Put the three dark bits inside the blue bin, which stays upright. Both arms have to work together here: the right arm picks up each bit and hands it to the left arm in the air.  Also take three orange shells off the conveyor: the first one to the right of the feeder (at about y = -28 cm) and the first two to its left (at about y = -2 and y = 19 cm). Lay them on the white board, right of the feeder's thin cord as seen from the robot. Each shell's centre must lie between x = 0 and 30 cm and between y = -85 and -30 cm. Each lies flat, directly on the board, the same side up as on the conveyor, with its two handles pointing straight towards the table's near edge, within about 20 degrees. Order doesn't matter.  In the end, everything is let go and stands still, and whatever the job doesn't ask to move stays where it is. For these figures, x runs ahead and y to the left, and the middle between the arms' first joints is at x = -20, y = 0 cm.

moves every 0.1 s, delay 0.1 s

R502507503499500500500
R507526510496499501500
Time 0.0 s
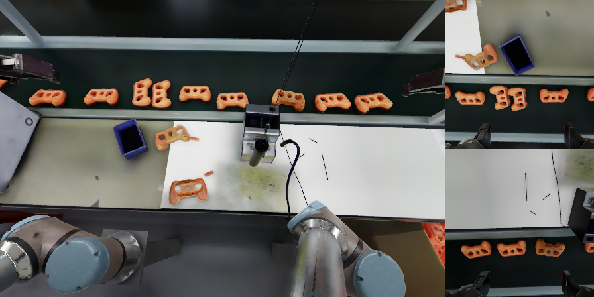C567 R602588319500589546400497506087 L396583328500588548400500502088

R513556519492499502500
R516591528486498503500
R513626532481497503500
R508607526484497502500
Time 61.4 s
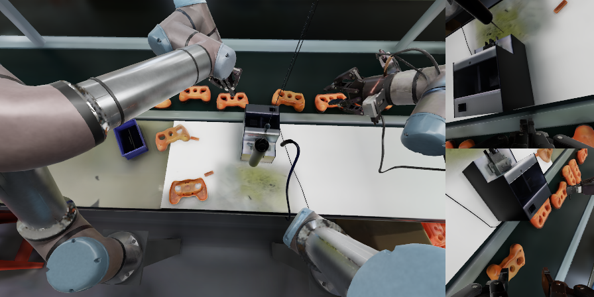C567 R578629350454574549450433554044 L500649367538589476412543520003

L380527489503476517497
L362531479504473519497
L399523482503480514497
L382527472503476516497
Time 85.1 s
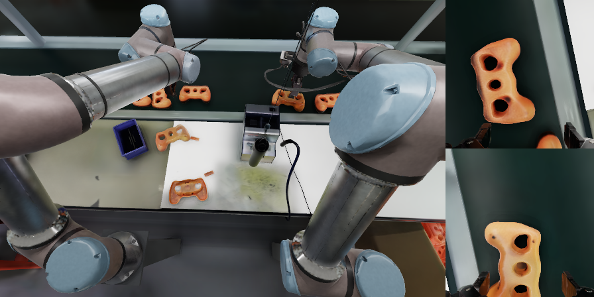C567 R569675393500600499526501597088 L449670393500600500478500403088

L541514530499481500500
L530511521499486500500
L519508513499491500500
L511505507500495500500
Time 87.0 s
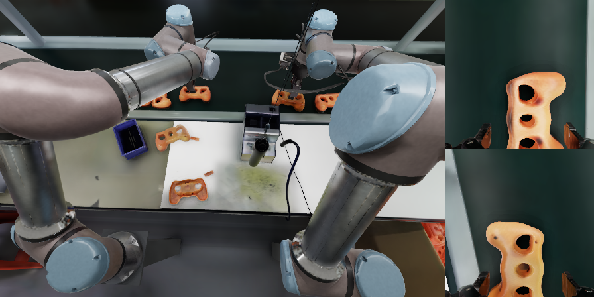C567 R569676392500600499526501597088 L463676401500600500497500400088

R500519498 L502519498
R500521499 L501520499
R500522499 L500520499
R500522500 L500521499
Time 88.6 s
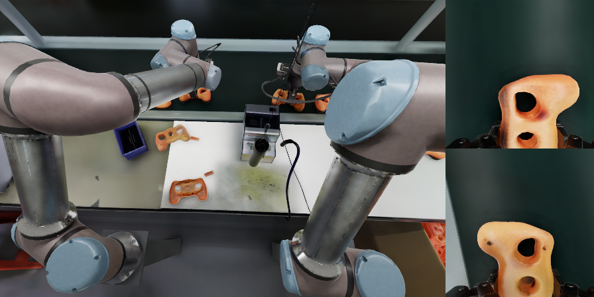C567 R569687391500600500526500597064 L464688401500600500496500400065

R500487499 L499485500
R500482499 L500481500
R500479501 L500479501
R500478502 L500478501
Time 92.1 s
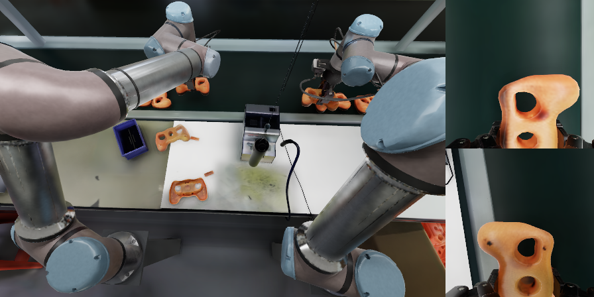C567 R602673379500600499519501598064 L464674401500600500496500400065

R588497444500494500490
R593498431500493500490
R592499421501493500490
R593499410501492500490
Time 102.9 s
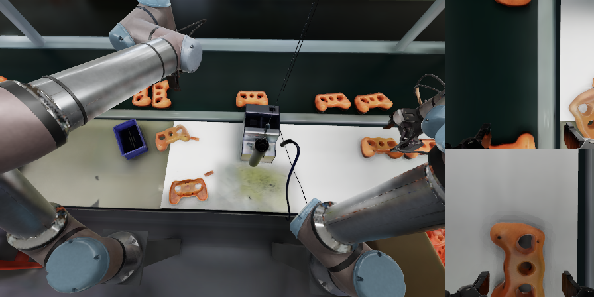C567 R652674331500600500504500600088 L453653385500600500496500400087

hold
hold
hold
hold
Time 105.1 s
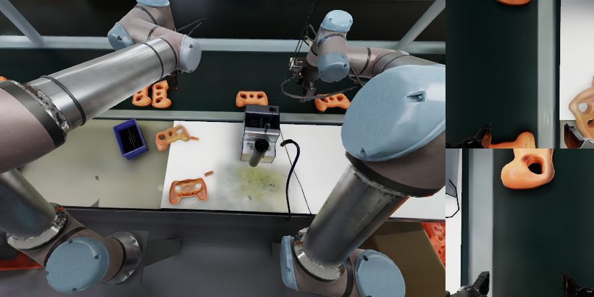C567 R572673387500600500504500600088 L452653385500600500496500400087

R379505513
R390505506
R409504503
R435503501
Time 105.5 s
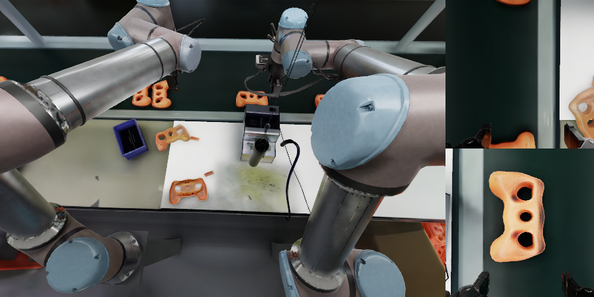C567 R543674392500600500504500600088 L452653385500600500496500400087

R460502500
R479501500
R490501500
R496501500
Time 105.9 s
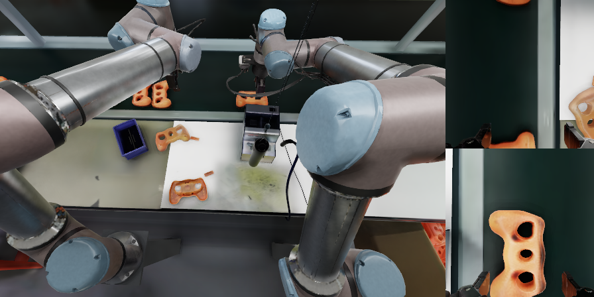C567 R531675392500600500504500600088 L452653385500600500496500400087

hold
R503500500
R504500500
R504500500
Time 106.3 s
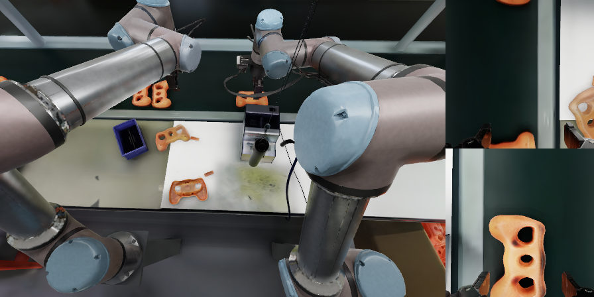C567 R530675392500600500504500600088 L452653385500600500496500400087

R504500500
R503500500
hold
hold
hold
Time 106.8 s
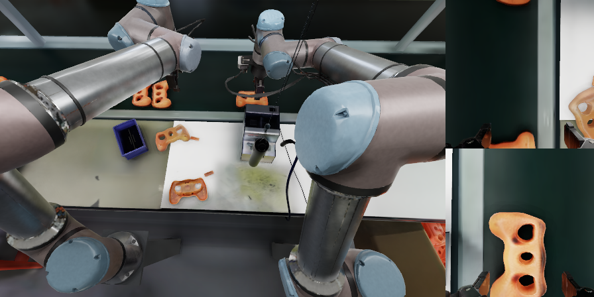C567 R531675392500600500504500600088 L452653385500600500496500400087

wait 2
R496501500
R492502501500498500500
R489504501
R487506501500497500500
R488509501500497500500
R489511501
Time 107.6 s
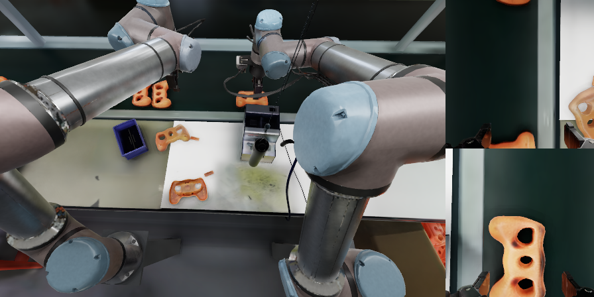C567 R529675392500600500503500600088 L452653385500600500496500400087

R492514501
R494517501
R496519500
R498521500
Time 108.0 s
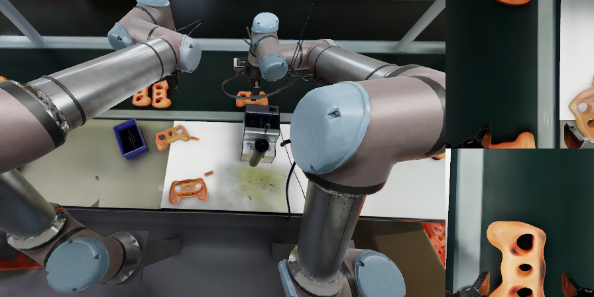C567 R527678392500600500501500600088 L452653385500600500496500400087

R498522499
R499523499
R499523499
R499523499
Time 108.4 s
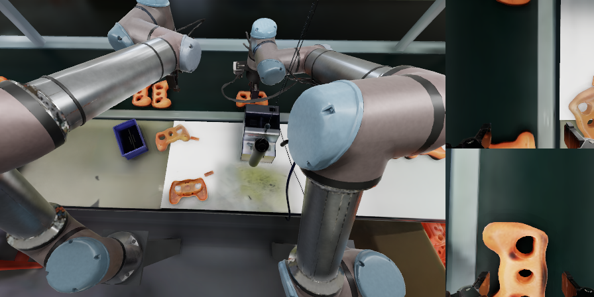C567 R526683392500600501501499600088 L452653385500600500496500400087

R499519499
R499515499
R499511499499499500460
R499507499499499500460
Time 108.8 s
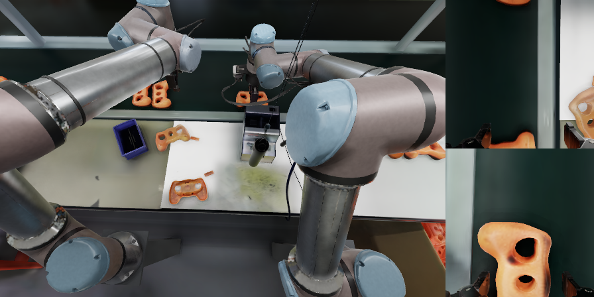C567 R526686392500600501501499600088 L452653385500600500496500400087

R499505499499499500460
R499503499
R499502499500500500460
R499501499500500500460
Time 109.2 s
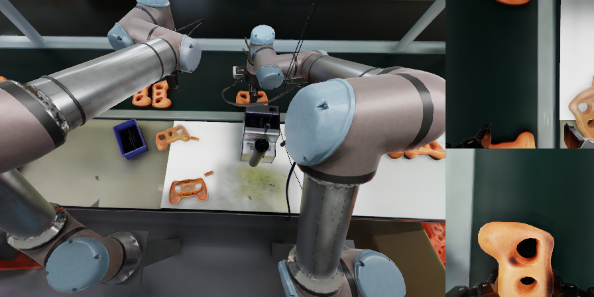C567 R526687392500600500500500600064 L452653385500600500496500400087

R499497499500500500460
R499492499500500500460
R500487499
R500483499
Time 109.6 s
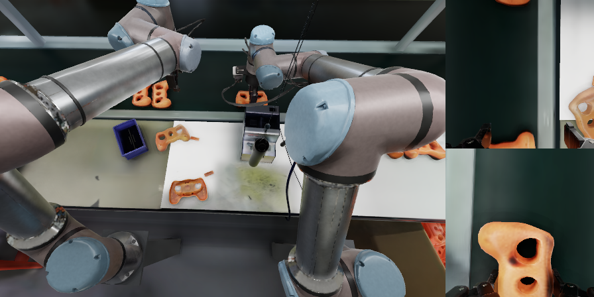C567 R526687392500600500500500600064 L452653385500600500496500400087

R500479501
R500478501
R500478501
R500477501
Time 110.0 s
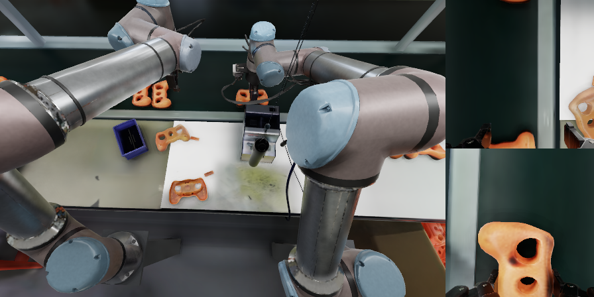C567 R526683392500600500500500600064 L452653385500600500496500400087

R500477501
R500477501
R500477501
R501477501
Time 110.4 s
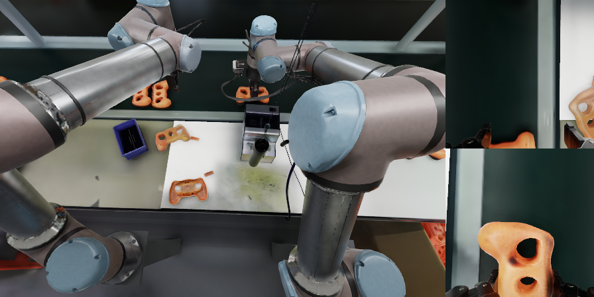C567 R526679392500600500500500600064 L452653385500600500496500400087

R501482501
R501486501
R501491501
R501493501
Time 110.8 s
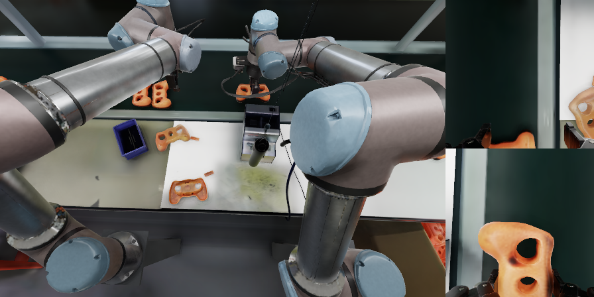C567 R526675392500600500500500600064 L452653385500600500496500400087

R501495501
R500496501
R500496501
R500497501
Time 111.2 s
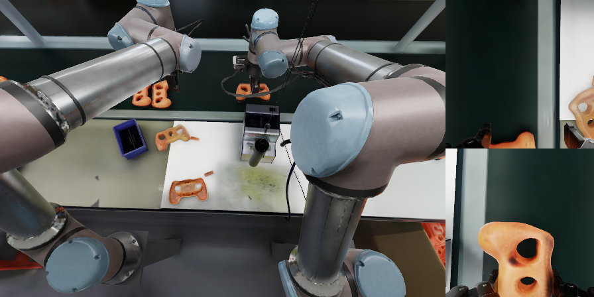C567 R526674392500600500500500600064 L452653385500600500496500400087

hold
hold
hold
hold
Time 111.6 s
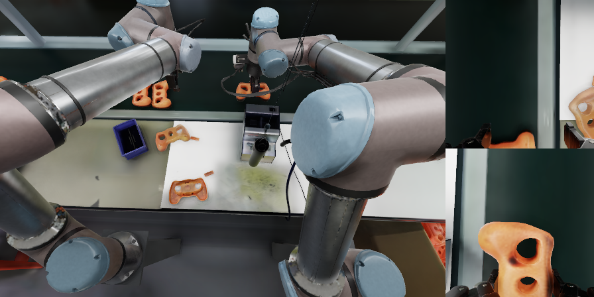C567 R526674392500600500500500600064 L452653385500600500496500400087

R510500499
R537498494
R576494484
R617491468500501500490
R603492470
R626492452
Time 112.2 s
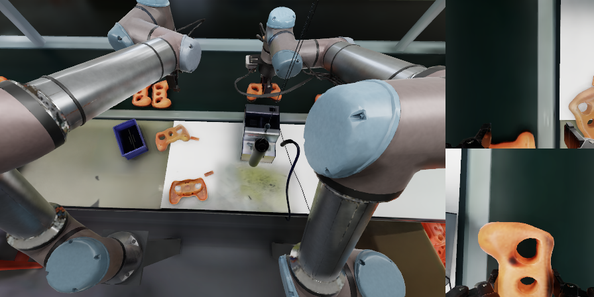C567 R541672389500600500501500600064 L452653385500600500496500400087

R594495461
R614496440
R627499417499501500490
R603500428
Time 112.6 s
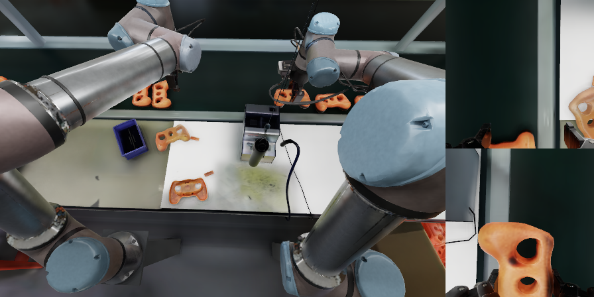C567 R568670378500600500502500600064 L452653385500600500496500400087

R607503409
R574503431
R575506417500501500490
R569509411
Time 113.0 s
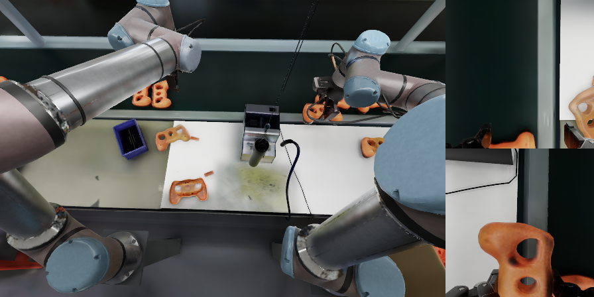C567 R596670357500600500502500600064 L452653385500600500496500400087

R562511410
R547511423
R530508446
R516506467
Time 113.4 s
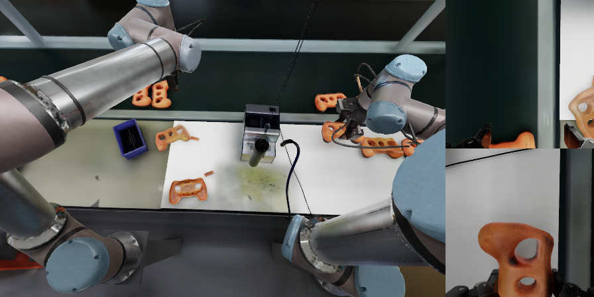C567 R609672339500600500503500600064 L452653385500600500496500400087

R508504482
R503502491
R501502496
R501501498
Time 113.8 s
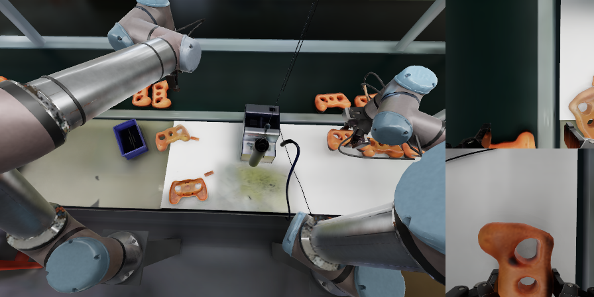C567 R612673333500600500503500600064 L452653385500600500496500400087

hold
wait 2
R500505500
R500510500
R499515500
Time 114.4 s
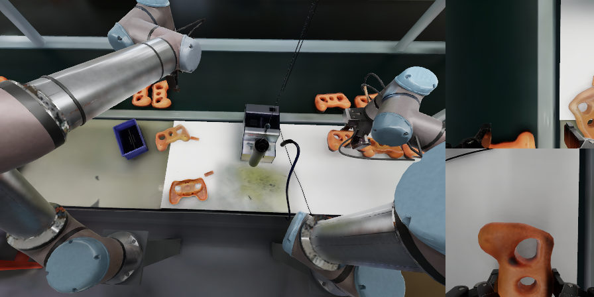C567 R612673333500600500503500600064 L452653385500600500496500400087

R499518500
R499520500
R499520500
R500521500
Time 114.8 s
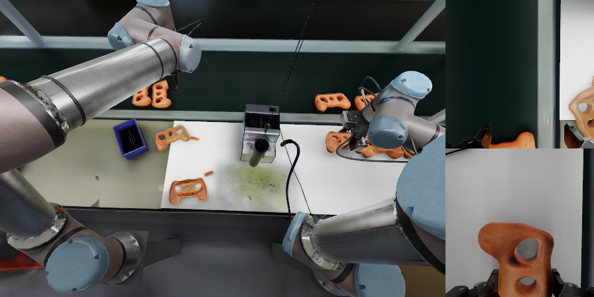C567 R612677333500600500503500600064 L452653385500600500496500400087

R500521500
R500521500
R499521500
R499518500
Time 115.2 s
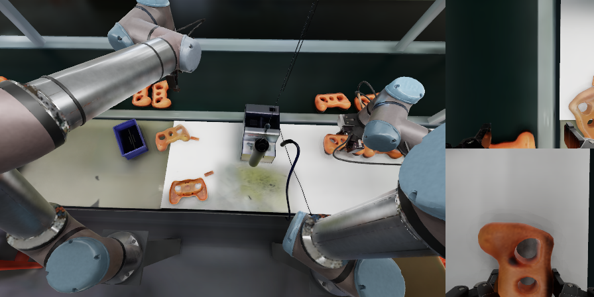C567 R612682333500600500503500600064 L452653385500600500496500400087

R499515500
R499511500
R500507501
R500504501500501500524
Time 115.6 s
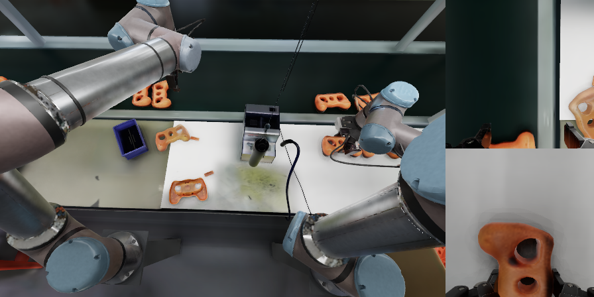C567 R612686333500600500503500600064 L452653385500600500496500400087

R500502500500501500524
R499501500500501500524
R499500500500501500524
R499496500500500500520
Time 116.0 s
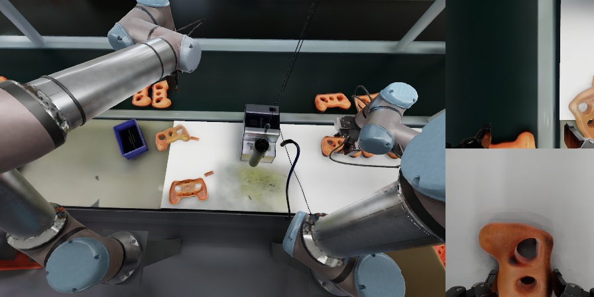C567 R612686333500600500504500600076 L452653385500600500496500400087

R499491500
R499487500
R500484501
R500482501
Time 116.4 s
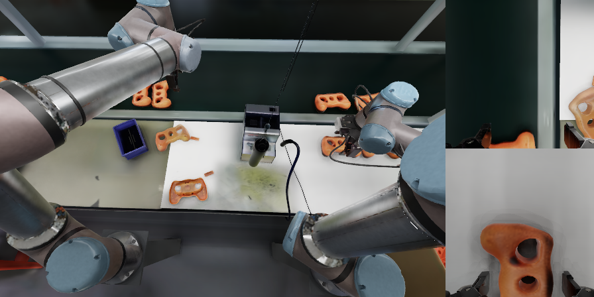C567 R612685333500600500504500600088 L452653385500600500496500400087

R500482501
R500481501
R500481501
R500481501
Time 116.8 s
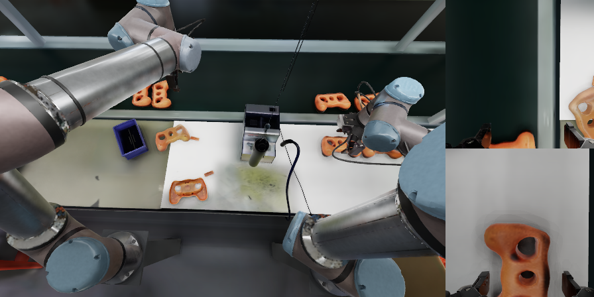C567 R612681333500600500504500600088 L452653385500600500496500400087

R500481501
R500481501
R500481501
R500485500
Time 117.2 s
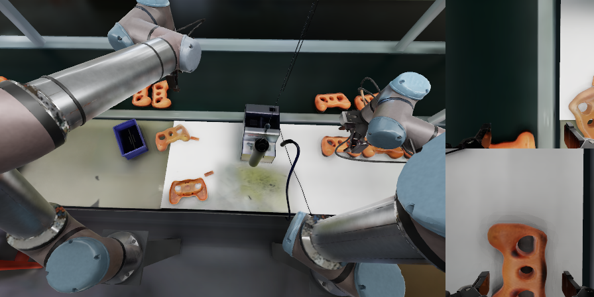C567 R612676333500600500504500600088 L452653385500600500496500400087

R500489500
R500493500
R500496501
R500497501
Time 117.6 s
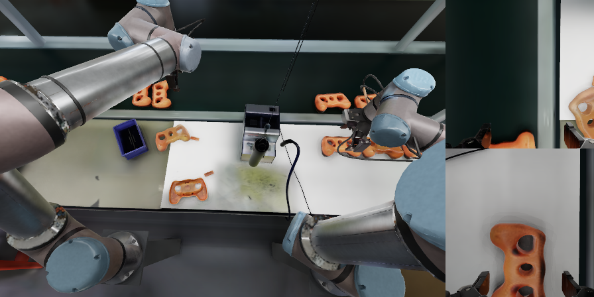C567 R611674333500600500504500600088 L452653385500600500496500400087

R500498501
hold
hold
hold
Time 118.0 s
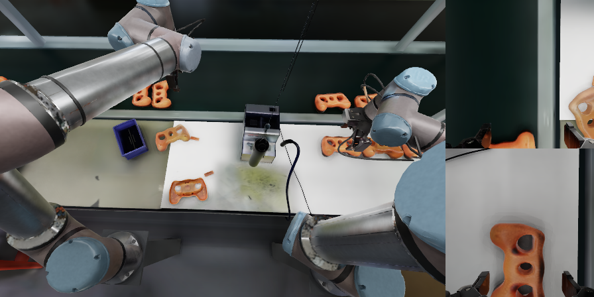C567 R612673333500600500503500600088 L452653385500600500496500400087

R504494499
R515475498
R528450493
R539425487
R544407479
R541404473
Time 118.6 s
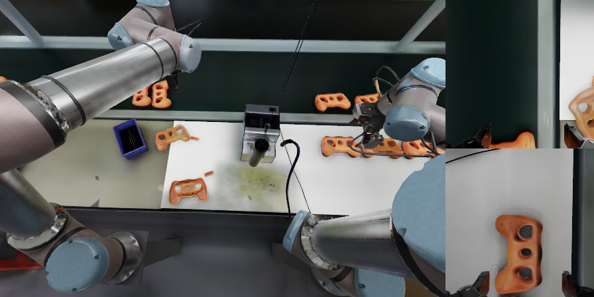C567 R617663332500600500503500600088 L452653385500600500496500400087

R532418474
R521443480
R512466487
R506482492
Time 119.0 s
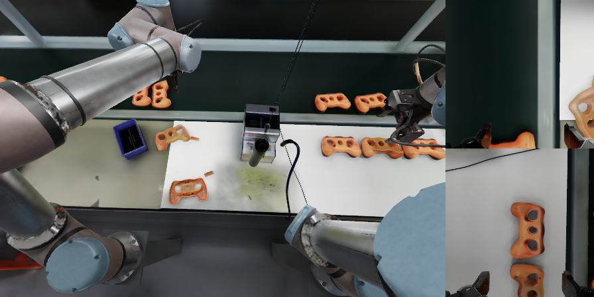C567 R625644326500600500503500600088 L452653385500600500496500400087

R503492496
R502497498
hold
hold
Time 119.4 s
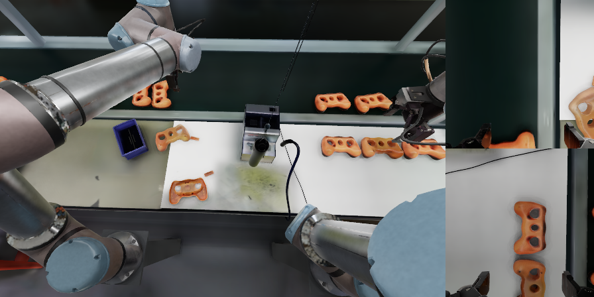C567 R626640325500600500503500600088 L452653385500600500496500400087

hold
hold
hold
hold
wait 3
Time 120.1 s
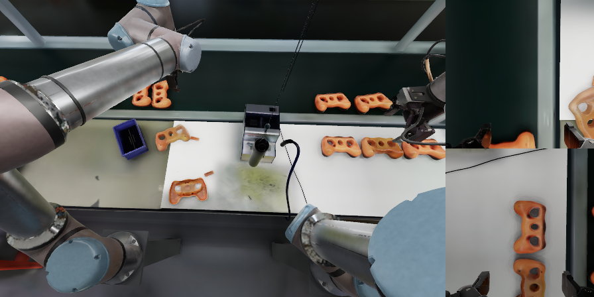C567 R627640325500600500504500600088 L452653385500600500496500400087

hold
hold
hold
hold
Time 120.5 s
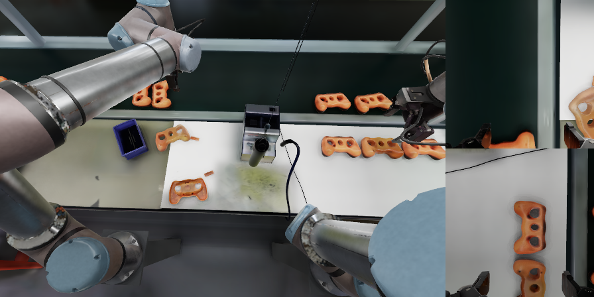C567 R626641325500600500504500600088 L452653385500600500496500400087

hold
hold
hold
hold
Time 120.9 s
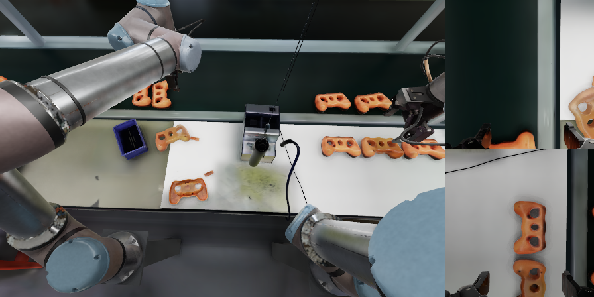C567 R626641325500600500504500600088 L452653385500600500496500400087

done
